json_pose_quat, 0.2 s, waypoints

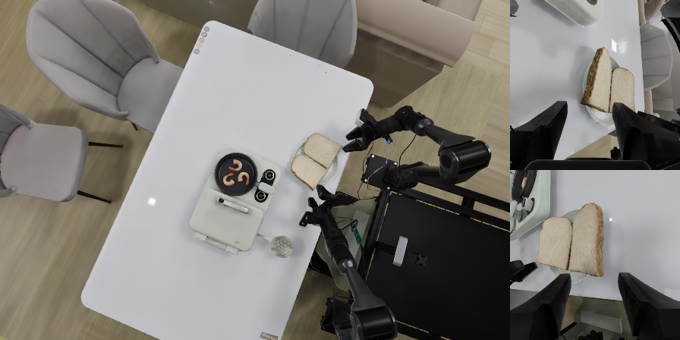R 229 -329 73, 52 47 -72, -5 -82 -57, 58. L 269 -98 65, 46 -65 -60, -3 -69 72, 57. Camera 465 22 1137, 5 -11 -99, -92 -39 0
{"right": {"position": [0.229, -0.329, 0.073], "rotation": [0.283, -0.920, 0.106, -0.250], "gripper": 0.058}, "left": {"position": [0.269, -0.098, 0.065], "rotation": [0.386, 0.892, 0.079, 0.223], "gripper": 0.057}}

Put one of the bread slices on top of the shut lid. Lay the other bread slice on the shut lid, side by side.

{"right": {"position": [0.241, -0.322, 0.071], "rotation": [0.330, -0.897, 0.143, -0.255]}, "left": {"position": [0.270, -0.103, 0.074], "rotation": [0.398, 0.883, 0.060, 0.240]}}
